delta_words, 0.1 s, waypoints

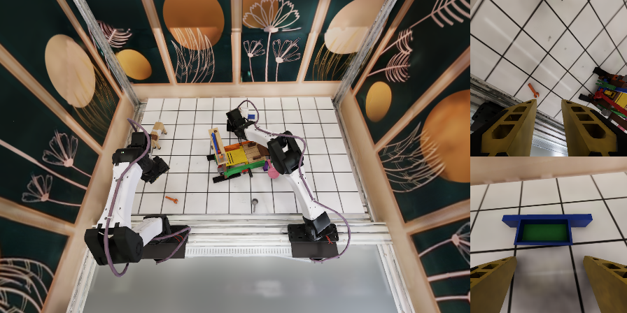R 21 921 736, 4 68 73, 100 2 -8, 92. L -309 785 385, 3 96 26, 75 -20 63, 31. Camera 951, -1 86 51, 100 1 0

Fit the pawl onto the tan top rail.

R left 2 up 18 away 14 tipaway 4 tipleft 2 open 1 L down 89 near 45 tipnear 14 ccw 28 tipright 3 open 3
